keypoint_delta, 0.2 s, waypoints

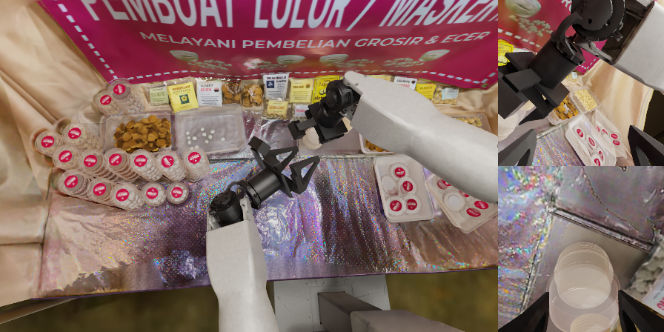R 222 710 309, -1 100 -1, -37 0 93, 56. L 145 579 194, 81 0 59, 42 -71 -57, 77. Base. Camera 775, 3 96 28, 100 -3 0

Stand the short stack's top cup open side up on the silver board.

R501500500499500506502500497 L500500500502497497498503503 B500500500
